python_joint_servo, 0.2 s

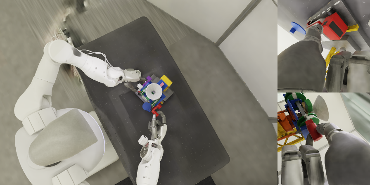R joints 81 -60 -14 103 14 -1 16, 487 -87 273, 14 92 36, -70 -17 69, 15, tips -45 -86 192, -43 -108 192, -23 -77 97, -4 -81 91, 15 -88 82. L joints 101 -42 -44 96 -55 -24 -20, 502 122 83, 11 -45 -88, 97 23 0, 63, tips -52 62 200, -50 137 199, -21 75 100, -1 76 94, 18 83 84. Camera 385 -87 1322, 8 14 -99, 87 -50 0
right.servo_j([1.422, -1.056, -0.253, 1.791, 0.240, -0.016, 0.282])
right.gripper.move(0.015)
right.move_thumb(-0.045, -0.086, 0.192)
right.move_index(-0.043, -0.108, 0.192)
right.move_middle(-0.023, -0.077, 0.097)
right.move_ring(-0.004, -0.081, 0.091)
right.move_little(0.015, -0.088, 0.082)
left.servo_j([1.758, -0.739, -0.764, 1.673, -0.952, -0.419, -0.344])
left.gripper.move(0.063)
left.move_thumb(-0.052, 0.062, 0.200)
left.move_index(-0.050, 0.137, 0.199)
left.move_middle(-0.021, 0.075, 0.100)
left.move_ring(-0.001, 0.076, 0.094)
left.move_little(0.018, 0.083, 0.084)

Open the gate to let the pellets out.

right.servo_j([1.418, -1.050, -0.255, 1.782, 0.238, -0.011, 0.281])
right.gripper.move(0.008)
right.move_thumb(-0.045, -0.085, 0.192)
left.servo_j([1.738, -0.721, -0.762, 1.657, -0.951, -0.433, -0.343])
left.gripper.move(0.066)
left.move_index(-0.050, 0.136, 0.199)
